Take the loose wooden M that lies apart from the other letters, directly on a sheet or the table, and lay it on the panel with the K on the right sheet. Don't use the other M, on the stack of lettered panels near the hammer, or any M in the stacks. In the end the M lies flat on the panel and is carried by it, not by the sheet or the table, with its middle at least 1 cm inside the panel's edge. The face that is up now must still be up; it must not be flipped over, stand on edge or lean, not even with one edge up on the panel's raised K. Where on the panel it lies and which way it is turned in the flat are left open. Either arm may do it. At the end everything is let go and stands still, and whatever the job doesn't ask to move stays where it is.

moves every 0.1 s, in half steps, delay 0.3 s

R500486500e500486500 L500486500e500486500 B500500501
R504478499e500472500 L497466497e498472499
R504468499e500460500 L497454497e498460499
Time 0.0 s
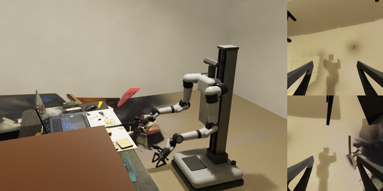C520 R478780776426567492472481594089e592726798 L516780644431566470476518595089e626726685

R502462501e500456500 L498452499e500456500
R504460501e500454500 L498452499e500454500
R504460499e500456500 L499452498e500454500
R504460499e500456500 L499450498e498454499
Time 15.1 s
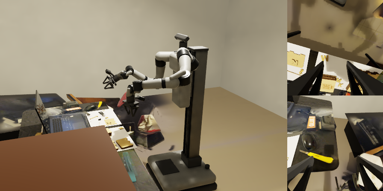C520 R415672768415551488476482595090e528674792 L475685649501600500563500422046e557616634

B519497500
B519497500
B519497500
B519497500
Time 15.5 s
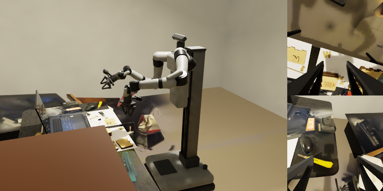C520 R410672767415551488476482595090e524674791 L470685648501600500563500422046e552616633

B519497500
B519498500
B519498500
B519498500
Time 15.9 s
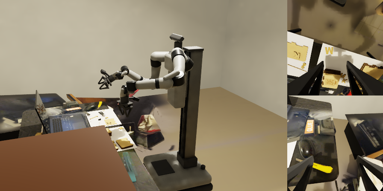C520 R405672766415551488476482595090e519674791 L465685647501600500563500422046e548616632

B519497500
B514497500
B509498500
hold
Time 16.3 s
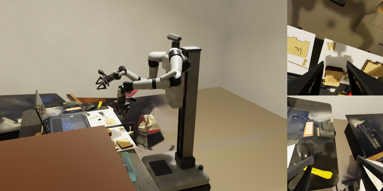C520 R400672765415551488476482595090e514674789 L461685646501600500563500422046e543616631

hold
hold
hold
L496524505
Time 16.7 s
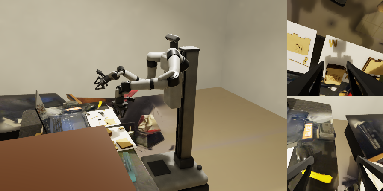C520 R398672764415551488476482595090e511674789 L458685645501600500563500422046e540616630

L491552510
L495570511
L500568506
L502550501
L498538499
L498526501
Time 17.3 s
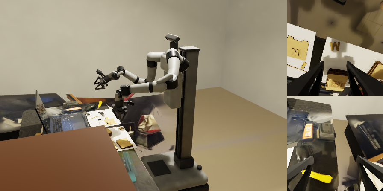C520 R398672764415551488476482595090e511674789 L457694646500600499562499421046e538620631

L498520499
L501520498
L501520498
L501518498
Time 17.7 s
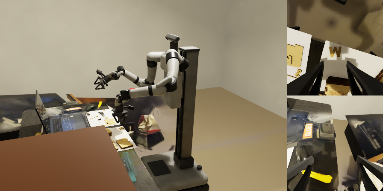C520 R398672764415551488476482595090e511674789 L457701646500600499562499422046e538625632

L500516500
L502516499
L502518499
L502512499
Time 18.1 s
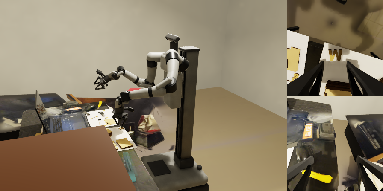C520 R398672764415551488476482595090e511674789 L457705646500600499562499422046e537627633

L500506500
hold
hold
hold
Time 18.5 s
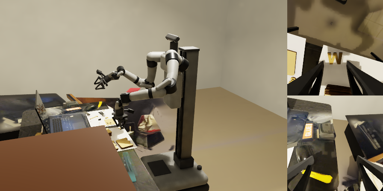C520 R398672764415551488476482595090e511674789 L457707646500600500563499422046e537628634

hold
hold
hold
hold
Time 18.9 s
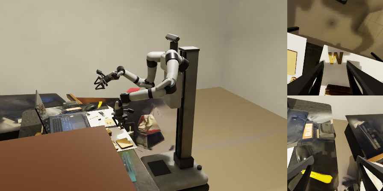C520 R398672764415551488476482595090e511674789 L457707646500600500563500422046e537628634

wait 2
L502504501
L500508500
L502510501
L500504500
hold
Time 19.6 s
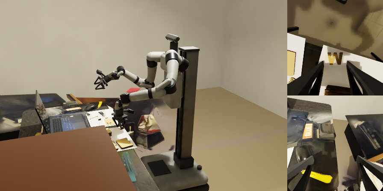C520 R398672764415551488476482595090e511674789 L457708646501600500563499422046e537629634

hold
hold
hold
L500498500498500501495
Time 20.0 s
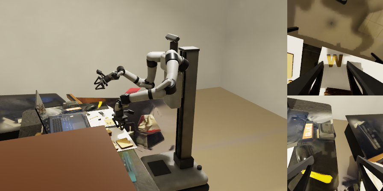C520 R398672764415551488476482595090e511674789 L457709646501600500563499422046e536629634

L500498500498500501495
L502500501500500500492
L502498501500500500492
L501498502500500500492
L502498501500500500492
L501498502500500500492
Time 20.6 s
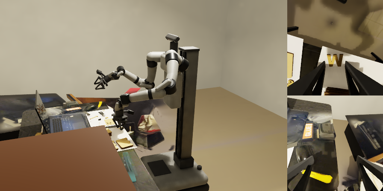C520 R398672764415551488476482595090e511674789 L457709646500600499563499422037e536629634

L501498502500500500492
L500498500500500500493
L500498500500500500494
L500498500500500500495
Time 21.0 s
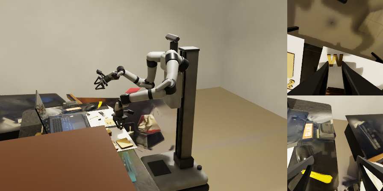C520 R398672764415551488476482595090e511674789 L457709646500600500563500422025e536629634

L501498498500500500495
L500482500500500500506
L499466502
L478462519
L457464533
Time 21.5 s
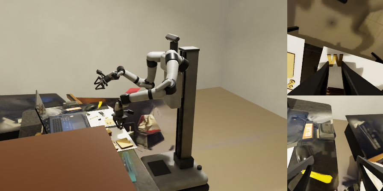C520 R398672764415551488476482595090e511674789 L457709647500600500563500422024e536629634

L448476558
L448488568
L460496557
L460496557
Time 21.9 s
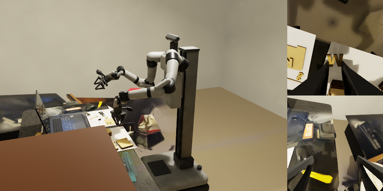C520 R397672764415551488476482595090e511674789 L453704650500600499563500422024e534628635

L456496556
L461494555
L466494552e462488530
L470496539e465482527
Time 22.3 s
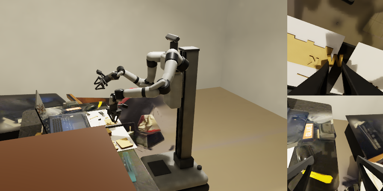C520 R397672764415551488476482595090e511674789 L445704661500600500563500422024e527631640

L469492533
L473488529
L479492521
L485496514
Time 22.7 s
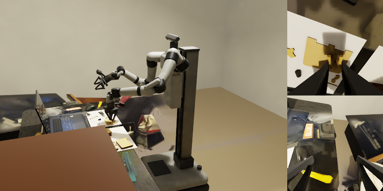C520 R397672764415551488476482595090e511674789 L440705669501600499563499422024e521631645

L486498512e484484512
L486498512e484482512
L486496512
L487494517
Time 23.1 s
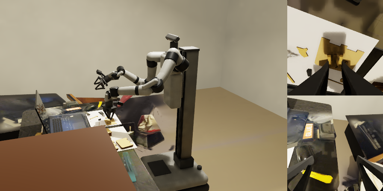C520 R397672764415551488476482595090e511674789 L436704675500600500563500422024e518631649

L490498514
L492498506
L493498502
L496496499
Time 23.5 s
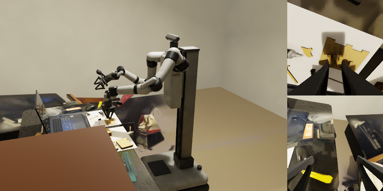C520 R397672764415551488476482595090e511674789 L435704677500600500563500422024e515630650

L496494501
L496494501
L496494501
L496494501
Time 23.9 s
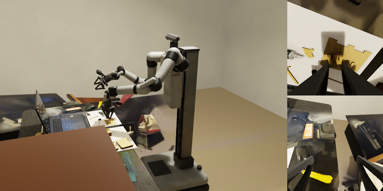C520 R397672764415551488476482595090e511674789 L434705677500600500563499422024e515630651

L496496501
L498498499
hold
hold
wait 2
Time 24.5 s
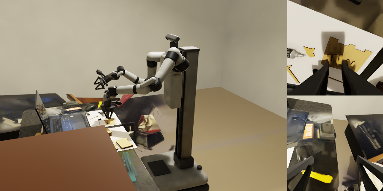C520 R397672764415551488476482595090e511674789 L434705678500600500563500422024e515630652

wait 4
L507508504
L512520510
L510520507
L508516509
L503506503501500498514
L503502503501500498512
L503500503501502498508
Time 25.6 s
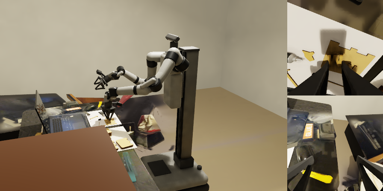C520 R397672764415551488476482595090e511674789 L434707678500600499563500422024e515631652

hold
hold
hold
L502472501
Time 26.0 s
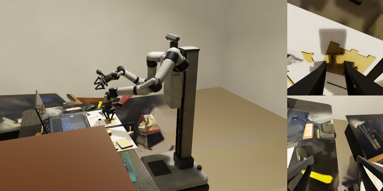C520 R397672764415551488476482595090e511674789 L435708679500600499563500423035e515632652

L502448501
L517410507499500502515
L534388506498498501516e534422450
L530428498498500501510e522438467
L507470483
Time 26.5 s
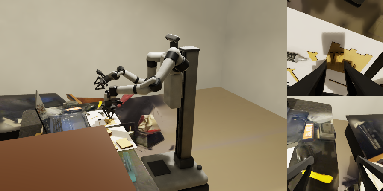C520 R397672764415551488476482595090e511674789 L435705680501600501562500422035e515630651

L503498490
L503502497
hold
hold
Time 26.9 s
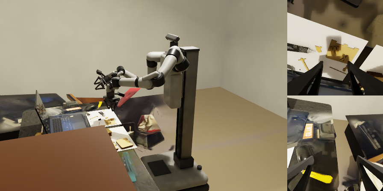C520 R397672764415551488476482595090e511674789 L439690681499600500562500421050e519620645

hold
hold
hold
hold
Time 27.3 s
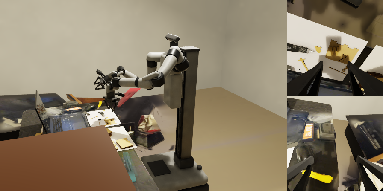C520 R397672764415551488476482595090e511674789 L439690681499600500562500422050e519621645

hold
hold
hold
hold
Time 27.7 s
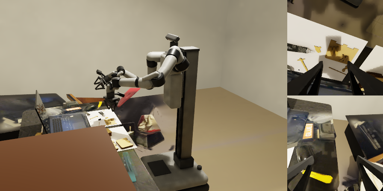C520 R397672764415551488476482595090e511674789 L439690681499600500562500422050e519621645

hold
hold
hold
hold
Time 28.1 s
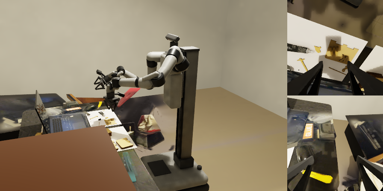C520 R397672764415551488476482595090e511674789 L439690681499600500562500422050e519621645

done
